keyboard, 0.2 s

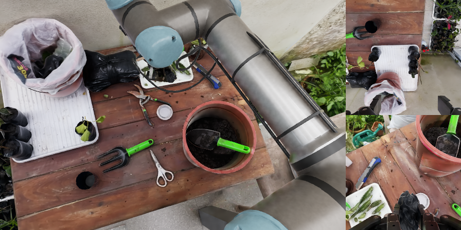R 64 672 324, 36 93 -10, -26 0 -96, 31. L -325 452 7, -11 87 48, -97 2 -25, 88. Camera 885, 12 95 28, 99 -13 0

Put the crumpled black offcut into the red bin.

R> a29 r29 w3 x31
